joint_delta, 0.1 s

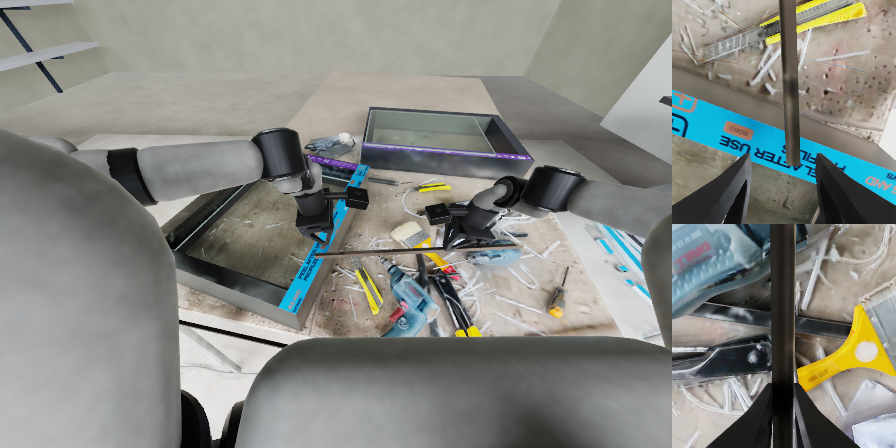R joints -25 79 -32 -132 0 30 -68, 429 -217 139, -1 25 -97, 100 6 0, 12. L joints -58 56 -63 -130 11 58 -56, 418 83 190, 1 -23 -97, -100 -1 -1, 38. Torso joints 678. Base. Camera 63 61 588, 70 -1 -71, -1 -100 0

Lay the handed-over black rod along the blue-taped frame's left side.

R493469500508484512484488 L506504507504509506505499 B500500500
